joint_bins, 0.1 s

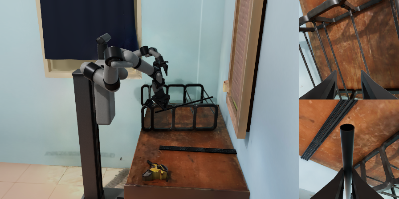R joints 22 141 61 -143 -38 -40 -16, 372 -107 257, 29 17 -94, -64 76 -6, 10. L joints 46 77 94 -138 29 9 -92, 342 295 353, 33 -27 -90, -91 16 -38, 34. Camera 456 -1689 893, -10 93 -34, 99 11 0

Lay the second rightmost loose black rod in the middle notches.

132 134 146 134 126 120 133 0 123 141 123 130 129 132 131 96
